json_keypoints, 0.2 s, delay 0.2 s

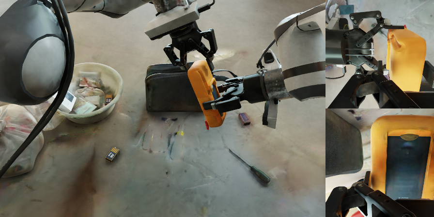R 493 -108 213, 9 86 -50, -93 25 27, 87. L 526 -81 288, -36 -46 -81, 7 85 -52, 61. Camera -74 -44 829, 64 7 -76, 11 -99 0
{"right": {"points": [482.8, -211.3, 273.5, 543.0, -121.8, 198.6, 443.9, -94.6, 227.5]}, "left": {"points": [568.4, -25.9, 385.6, 528.7, -46.4, 267.0, 522.8, -115.9, 309.0]}}

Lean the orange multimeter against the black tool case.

{"right": {"points": [482.3, -211.1, 273.2, 523.9, -116.7, 203.4, 461.9, -99.6, 221.6]}, "left": {"points": [561.6, -24.2, 385.2, 525.8, -44.7, 265.4, 518.1, -114.2, 307.3]}}
